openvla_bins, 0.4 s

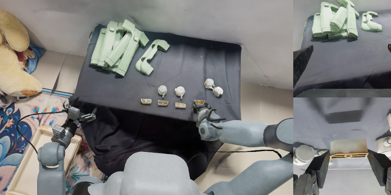R 277 28 1215, 4 -35 94, -100 -8 1, 55. L -276 15 1100, 35 -72 61, 93 34 -13, 101. Camera 1168, 2 -42 -91

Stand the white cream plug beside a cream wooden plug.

128 134 140 128 128 129 112 128 128 128 128 128 128 255
